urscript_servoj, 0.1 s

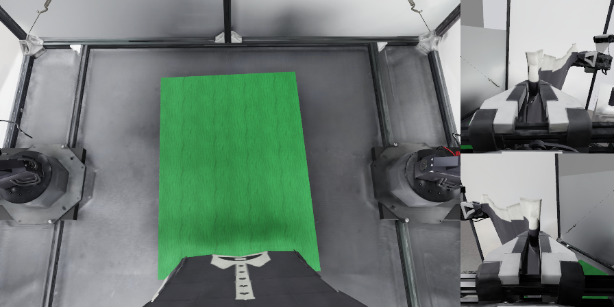R joints 79 5 -16 -106 107 80, -257 -207 560, 52 84 18, 85 -51 -11, 11. L joints -71 10 -24 103 97 -79, -272 157 559, 50 -85 19, -87 -49 10, 11. Camera -156 -7 799, 29 0 -96, 0 -100 0
servoj([1.3740, 0.0821, -0.2858, -1.8453, 1.8690, 1.3954]) # right
rq_move(214) # right
servoj([-1.2368, 0.1727, -0.4216, 1.8061, 1.7015, -1.3747]) # left
rq_move(213) # left

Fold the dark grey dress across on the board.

servoj([1.3889, 0.1092, -0.3243, -1.8643, 1.8638, 1.3919]) # right
rq_move(255) # right
servoj([-1.2440, 0.2037, -0.4730, 1.8127, 1.6871, -1.3505]) # left
rq_move(255) # left
